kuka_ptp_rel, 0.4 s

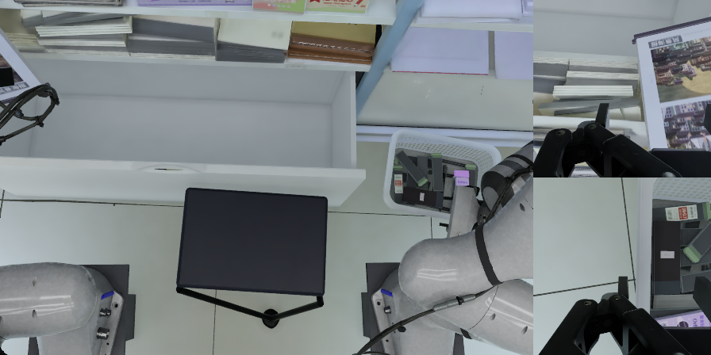R joints -28 42 -8 -149 114 151 -53, 216 -506 139, 24 27 -93, 97 -18 19, 64. L joints 4 -63 8 -161 3 127 6, 348 422 675, 47 0 -88, -2 100 -1, 89. Camera -3 -8 1453, 23 -3 -97, -1 -100 3

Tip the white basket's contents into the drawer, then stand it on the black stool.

R: PTP_REL {A1 1.23, A2 7.89, A3 1.86, A4 7.68, A5 -3.66, A6 3.36, A7 8.18}
